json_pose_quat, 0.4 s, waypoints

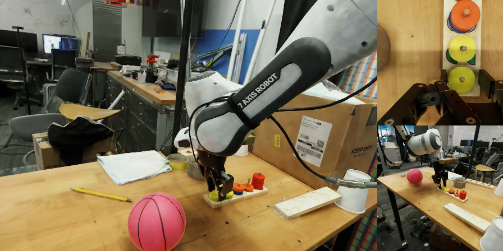R 575 8 31, 0 -31 -95, -100 1 0, 43. Camera 143 413 406, 80 -52 -30, -52 -85 10
{"arm": {"position": [0.575, 0.008, 0.031], "rotation": [0.110, 0.695, -0.702, 0.109], "gripper": 0.043}}

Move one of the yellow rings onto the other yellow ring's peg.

{"arm": {"position": [0.570, 0.008, 0.039], "gripper": 0.025}}
